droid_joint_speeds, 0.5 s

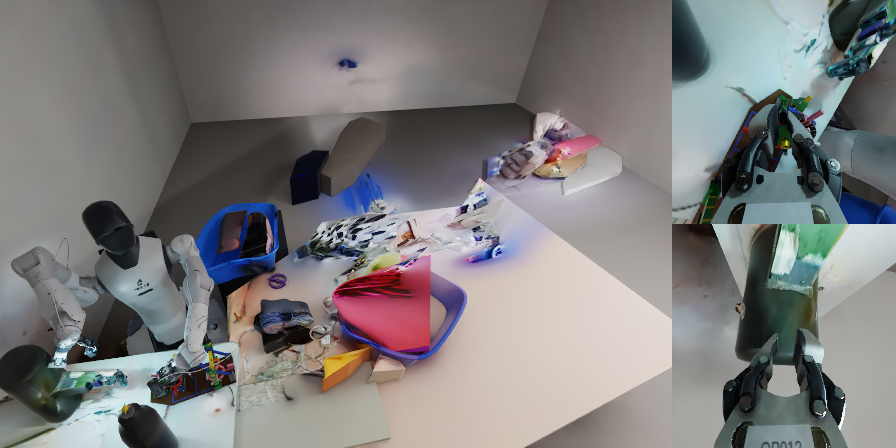R joints -100 81 98 -112 31 -51 74, 309 -364 349, -11 -53 -84, 98 -19 -1, 21. L joints -1 -88 30 -32 -56 -50 -61, 530 -50 212, -17 -71 -68, -83 -27 49, 9. Camera 1532 217 1658, -66 42 -62, 53 85 0

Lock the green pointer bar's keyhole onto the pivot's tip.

[0.00, 0.00, 0.00, 0.00, 0.00, 0.00, 0.00, 0.82, 0.05, 0.03, -0.18, -0.02, 0.16, 0.04, -0.03, 1.00]
